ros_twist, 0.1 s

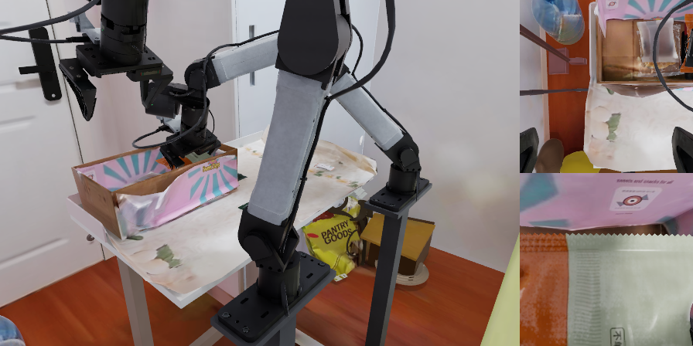R 405 85 64, 41 -13 -90, -2 -99 13, 83. L 274 306 271, 43 0 -90, 0 -100 0, 98. Camera -276 573 401, 62 -68 -40, -74 -67 -1

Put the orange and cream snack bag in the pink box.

right_twist: {linear: {x: -0.002, y: -0.003, z: -0.024}, angular: {x: 0.00, y: 0.00, z: 0.00}}
right_gripper: {position: 0.078}
left_twist: {linear: {x: 0.000, y: 0.000, z: 0.000}, angular: {x: 0.00, y: 0.00, z: 0.00}}
left_gripper: {position: 0.098}
